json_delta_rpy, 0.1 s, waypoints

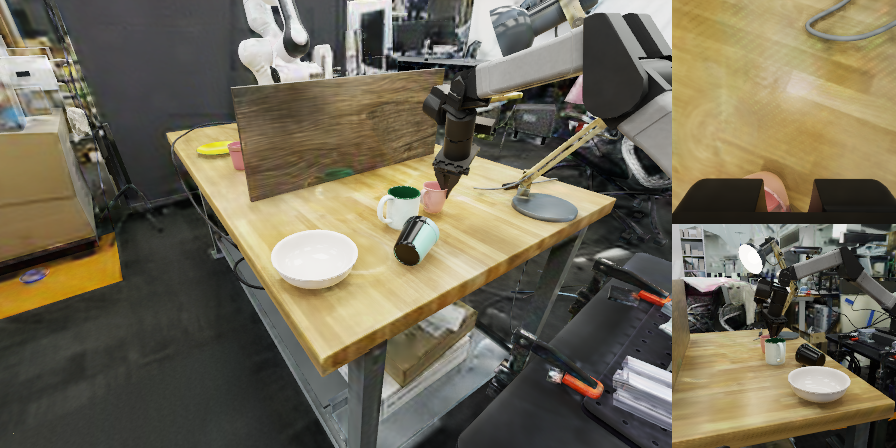R 520 -115 58, 20 -35 -92, -95 -31 -8, 5. Camera 94 503 387, 71 -50 -50, -58 -81 -2

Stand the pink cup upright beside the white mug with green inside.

{"arm": {"position": {"x": 2.7, "y": -3.9, "z": -5.7}, "rotation": {"roll": -1.4, "pitch": -0.1, "yaw": -0.4}, "grip": 0.00}}
